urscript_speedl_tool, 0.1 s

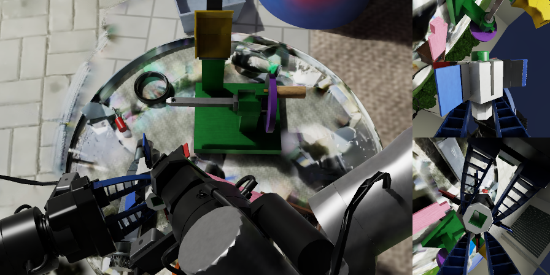R -41 612 226, -30 74 61, -68 -61 40, 22. L -73 623 192, 91 4 42, -24 -77 60, 30. Camera 797, 0 91 41, 100 0 0

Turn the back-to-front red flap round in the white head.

speedl(in_tool([-0.030, 0.003, 0.003, 0.00, -0.05, 0.01]), a=5) # right
rq_move(200) # right
speedl(in_tool([0.000, 0.000, 0.000, 0.00, 0.00, 0.00]), a=5) # left
rq_move(255) # left
